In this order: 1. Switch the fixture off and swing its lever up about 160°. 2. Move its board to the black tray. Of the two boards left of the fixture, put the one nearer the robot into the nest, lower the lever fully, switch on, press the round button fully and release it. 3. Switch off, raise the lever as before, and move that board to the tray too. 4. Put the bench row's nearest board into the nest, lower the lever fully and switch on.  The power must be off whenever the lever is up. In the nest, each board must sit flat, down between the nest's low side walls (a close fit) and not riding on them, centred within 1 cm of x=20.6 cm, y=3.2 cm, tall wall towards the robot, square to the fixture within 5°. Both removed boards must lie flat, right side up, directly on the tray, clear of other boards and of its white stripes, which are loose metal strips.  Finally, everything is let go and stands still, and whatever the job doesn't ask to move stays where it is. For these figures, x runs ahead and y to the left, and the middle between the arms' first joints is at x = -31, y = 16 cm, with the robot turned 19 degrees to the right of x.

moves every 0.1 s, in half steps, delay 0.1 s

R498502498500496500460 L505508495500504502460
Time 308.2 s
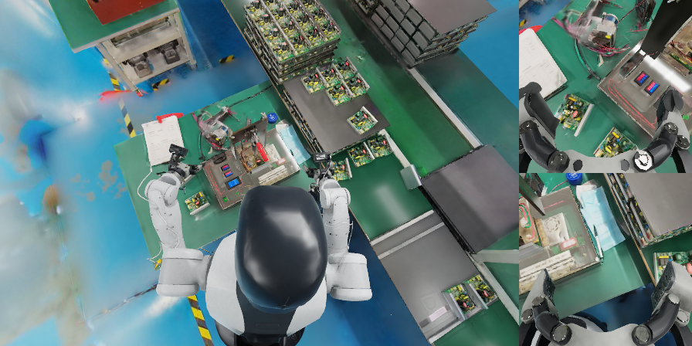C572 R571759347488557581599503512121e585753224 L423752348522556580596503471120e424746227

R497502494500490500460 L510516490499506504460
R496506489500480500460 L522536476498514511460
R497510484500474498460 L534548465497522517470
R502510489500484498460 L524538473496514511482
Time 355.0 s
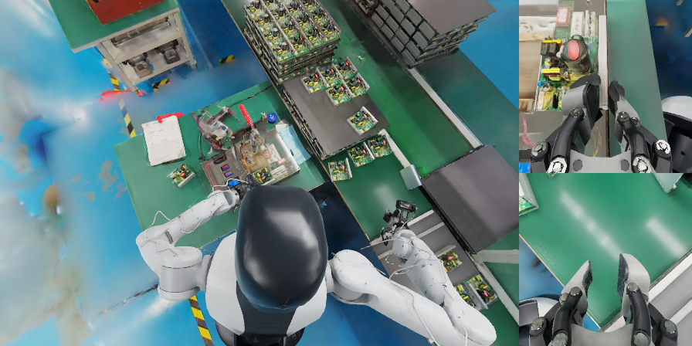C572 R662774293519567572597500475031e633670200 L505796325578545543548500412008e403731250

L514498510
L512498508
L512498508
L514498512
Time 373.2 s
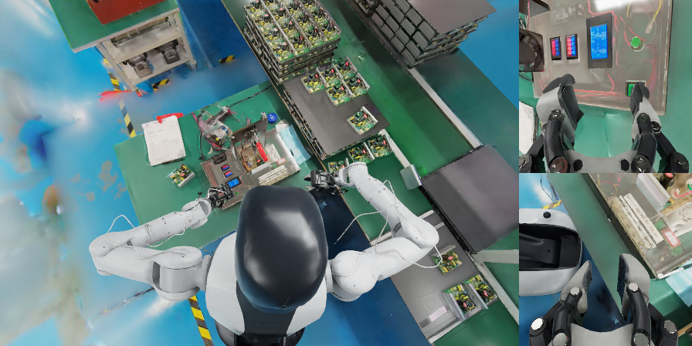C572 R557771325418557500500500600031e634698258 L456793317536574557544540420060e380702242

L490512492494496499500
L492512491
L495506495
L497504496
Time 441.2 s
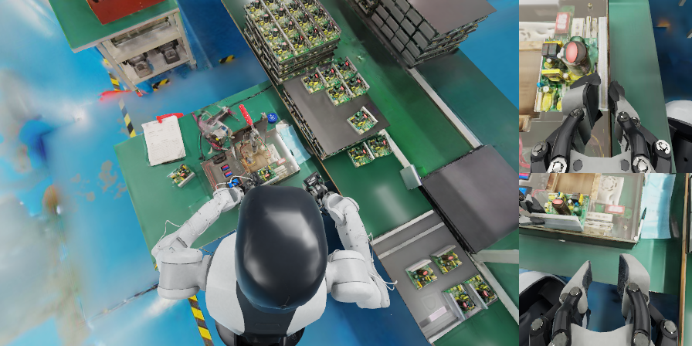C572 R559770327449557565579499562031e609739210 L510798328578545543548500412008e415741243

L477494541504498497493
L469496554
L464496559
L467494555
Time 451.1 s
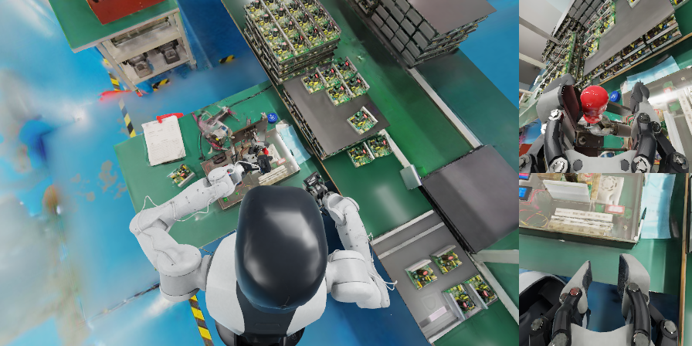C572 R559770327449557565579499562031e609739210 L514728350576517563532574441060e400721265

L496550501520504519500
L494544503515504516500
L493536505512504512500
L491532508512502510500
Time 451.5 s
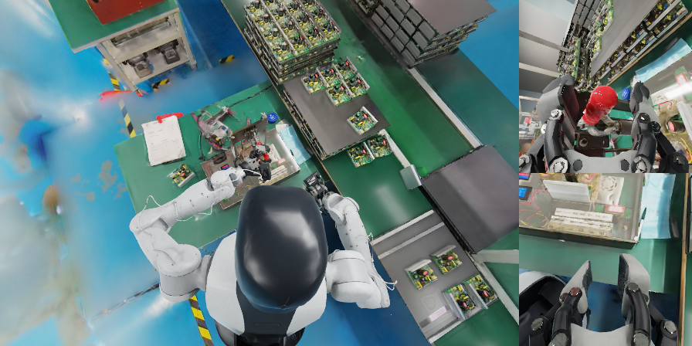C572 R559770327449557565579499562031e609739210 L513736350576516563521585452060e400721265

L492530510512502510500
L492532510510502510500
L492528510508500509500
L493524507508500509500
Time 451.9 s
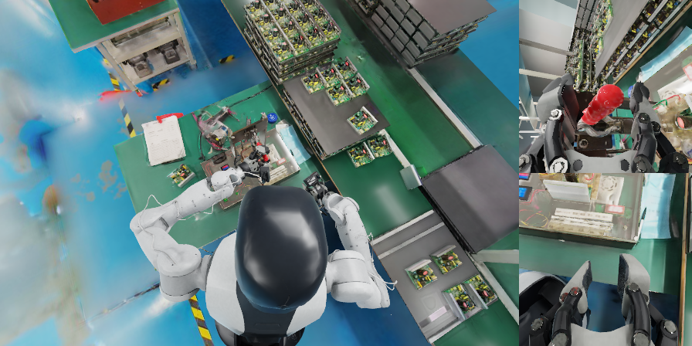C572 R559770327449557565579499562031e609739210 L512741352577516562514590460060e400721265

L495516505503500506500
L496510503
L489500494
L482494489
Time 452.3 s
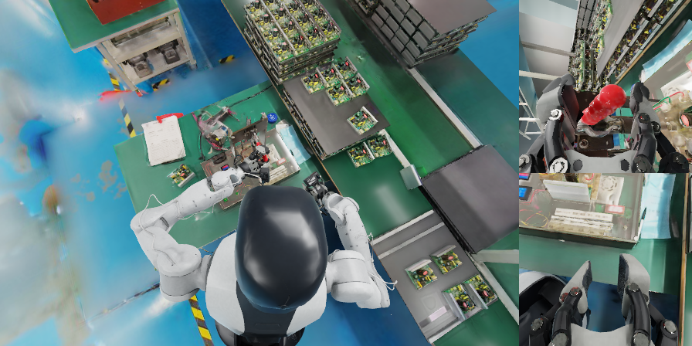C572 R559770327449557565579499562031e609739210 L512742352576516562512592462060e399720264

L463488472
L450482458
L457488463
L457504465494496499500e468484457
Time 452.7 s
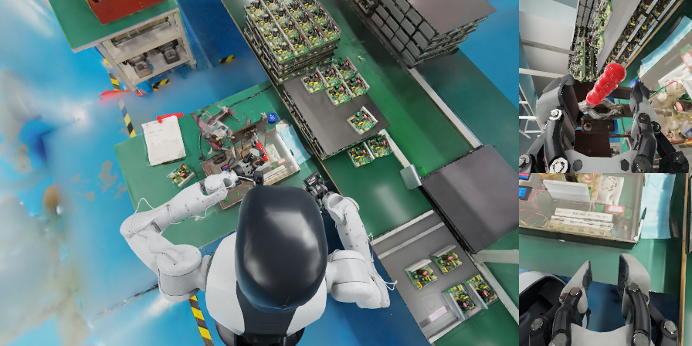C572 R559770327449557565579499562031e609739210 L505740347576517563511592462060e394716260

L448520461488492500500e467482451
L444528457486490501500
L451538464482488501500
L454552470478486502500
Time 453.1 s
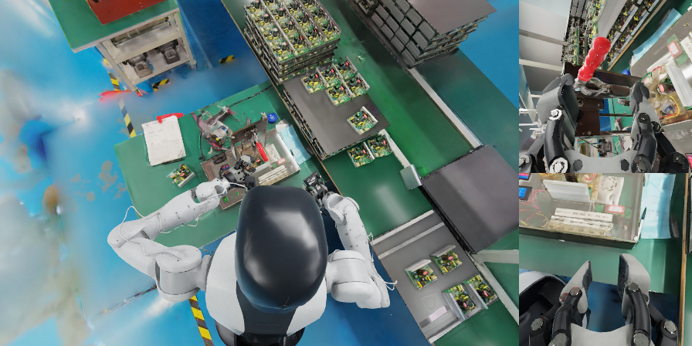C572 R559770327449557565579499562031e609739210 L495744340573522565514588455060e388712252

L461548476480486502500
L463550476478486502500
L461554473476486502500
L463548474480486502500
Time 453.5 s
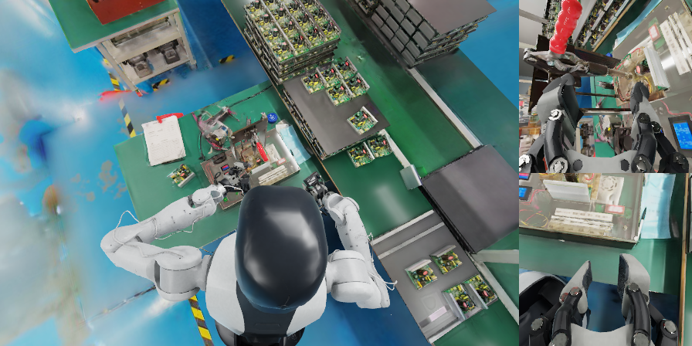C572 R559770327449557565579499562031e609739210 L487753335565533568518581444060e385709247

L463548474480486502500
L461554473476486500500
L463550476480486502500
L463550476480486502500
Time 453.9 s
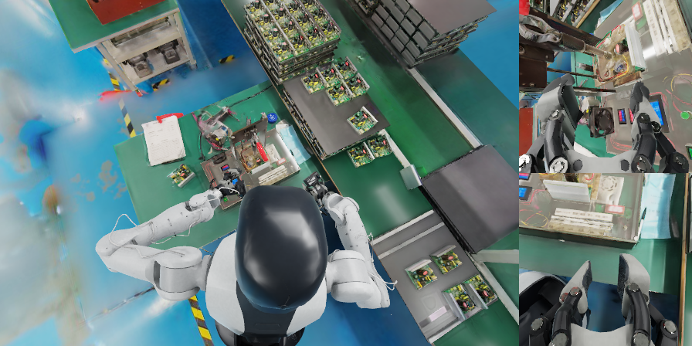C572 R559770327449557565579499562031e609739210 L479763331558543569523572435060e383707244

L460554471476486502500
L461550475480486502500
L461550476480486502500
L457556473476484502500
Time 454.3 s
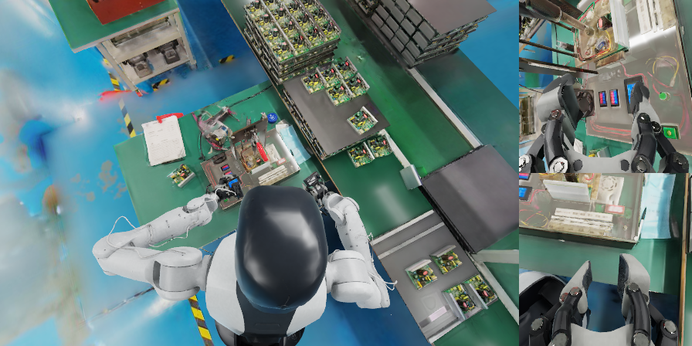C572 R559770327449557565579499562031e609739210 L472773326551553568530563428060e382705242

L459550477478486504500
L461550476480486504500
L459552475478486502500e499502484
L461550475480486502500
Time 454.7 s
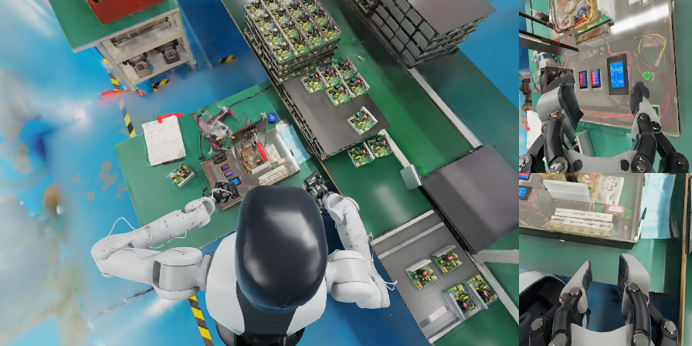C572 R559770327449557565579499562031e609739210 L465783322544564563537552423060e381705240

L475528486490492502500
L484522489490494502500
L482524489488492500500
L480526489490492500500
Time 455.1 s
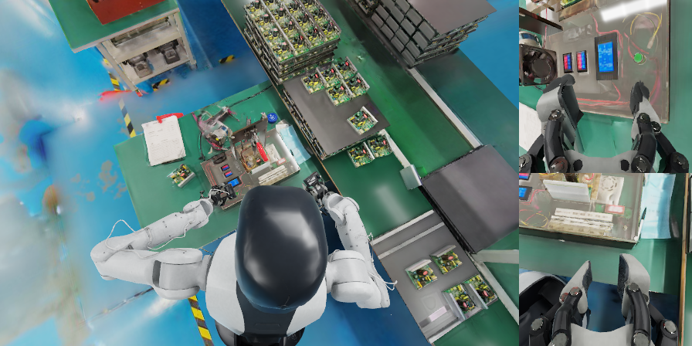C572 R559770327449557565579499562031e609739210 L460789318539570560541545421060e381705239

L482522489492494501500
L486518490492496501500
L488514492494496501500
L493510495
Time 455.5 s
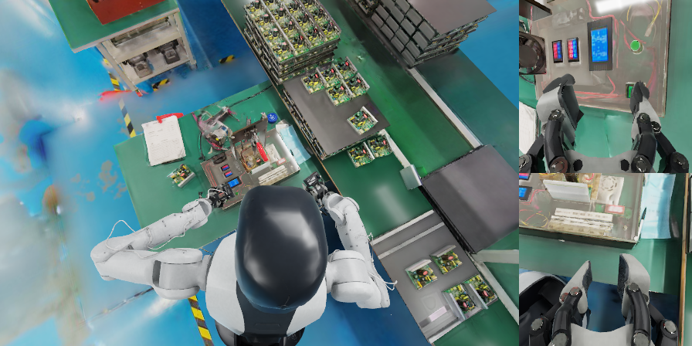C572 R559770327449557565579499562031e609739210 L457793317537573557544541420060e381705238

L493508495496496499500
L493510493494496499500
L491512494494496501500
L491512494
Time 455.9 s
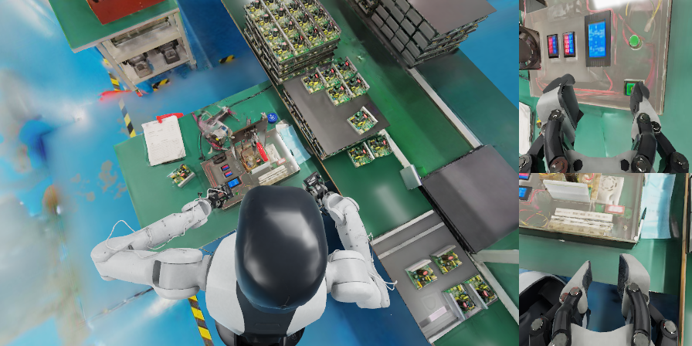C572 R559770327449557565579499562031e609739210 L456794316536574556546539420060e381705238

L495508495
L497504496
hold
hold
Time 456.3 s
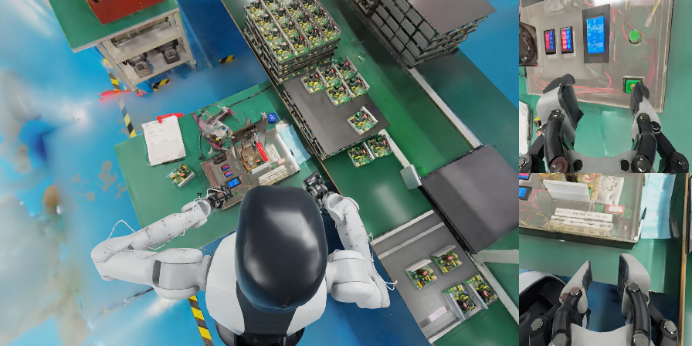C572 R559770327449557565579499562031e609739210 L455795316535575556546538420060e381706238

L497512496
L497524496
L497534494
L497538496
L497534496
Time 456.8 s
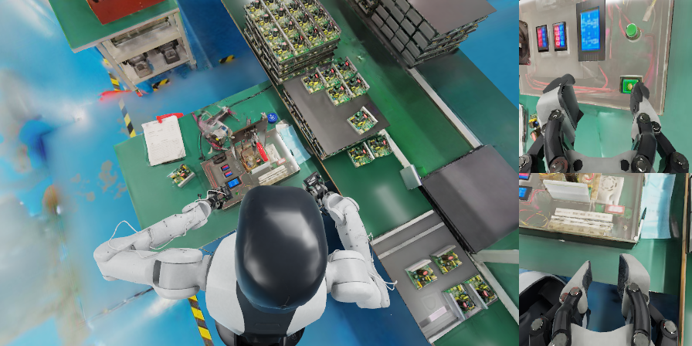C572 R559770327449557565579499562031e609739210 L454800315535575556546538420060e382708238

L500526498
L502514500
L500508498
L497496494
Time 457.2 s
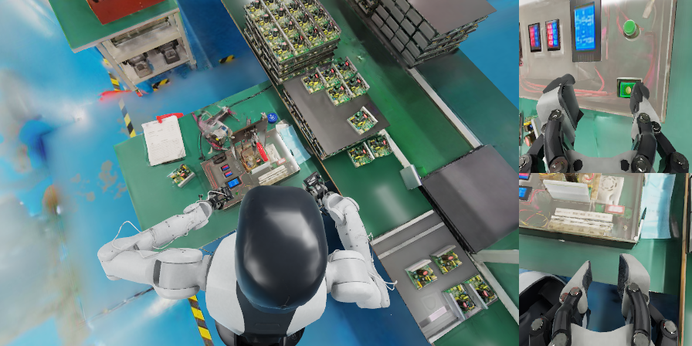C572 R559770327449557565579499562031e609739210 L455803315536575556546538420060e383710238

L497484494
L495450493
L497422492
L491412485
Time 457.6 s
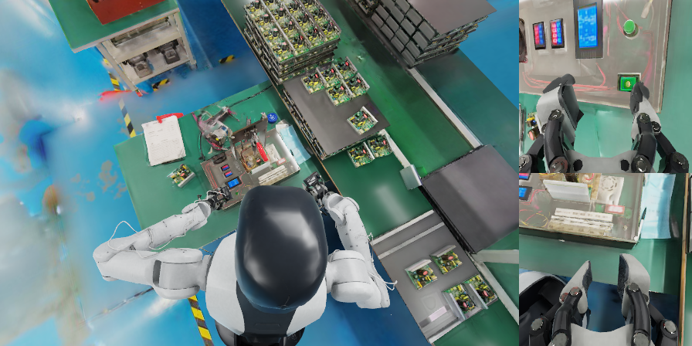C572 R559770327449557565579499562031e609739210 L454797314535576555547537420060e381705237

L488414476
L488438478
L493460485
L499482492
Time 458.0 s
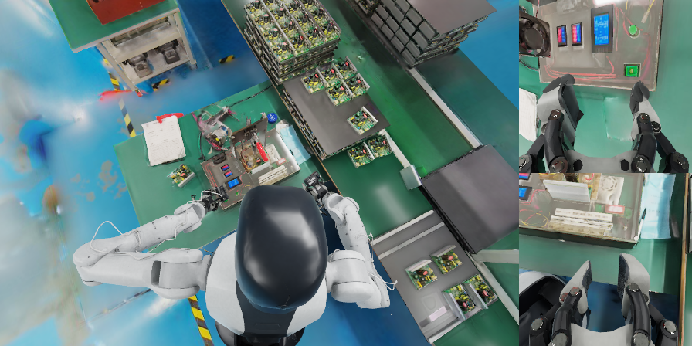C572 R559770327449557565579499562031e609739210 L451783310535575556546538420060e377691236

L500494498
hold
hold
hold
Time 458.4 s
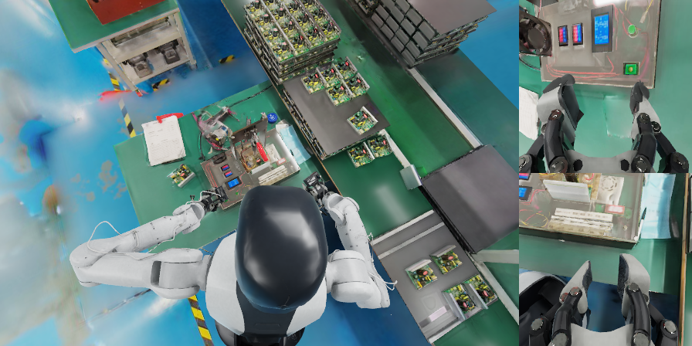C572 R559770327449557565579499562031e609739210 L451782310535575556546538420060e377690236

hold
hold
hold
hold
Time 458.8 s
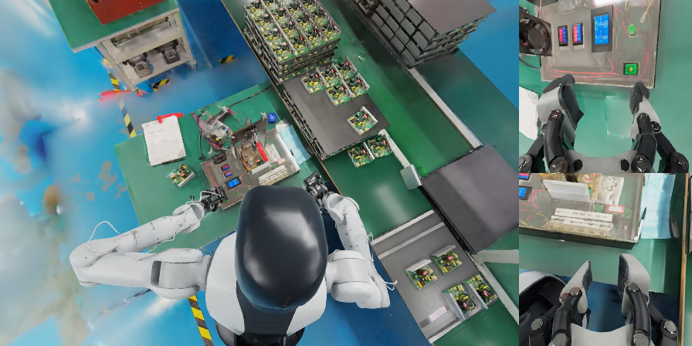C572 R559770327449557565579499562031e609739210 L451782310535575556546538420060e377690236

hold
hold
hold
hold
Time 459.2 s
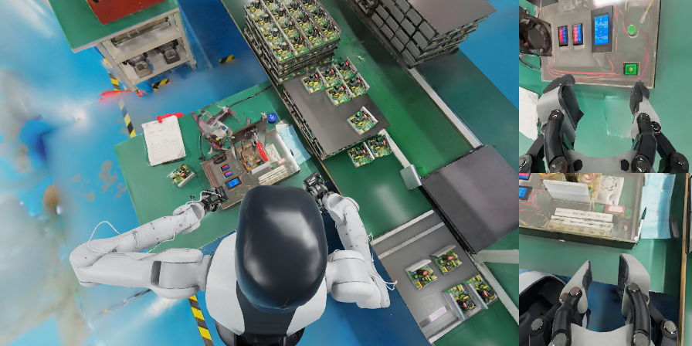C572 R559770327449557565579499562031e609739210 L451782310535575556546538420060e377690236

hold
hold
hold
hold
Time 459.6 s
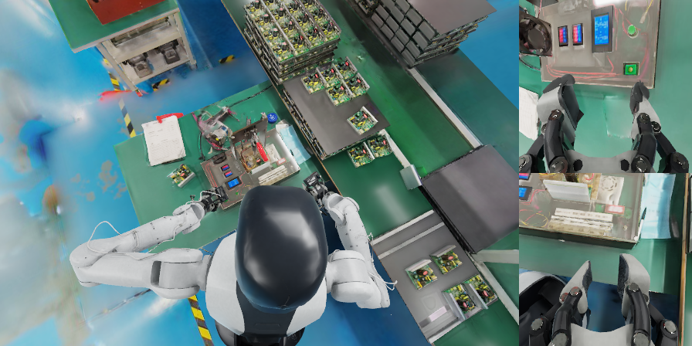C572 R559770327449557565579499562031e609739210 L451782310535575556546538420060e377690236

done
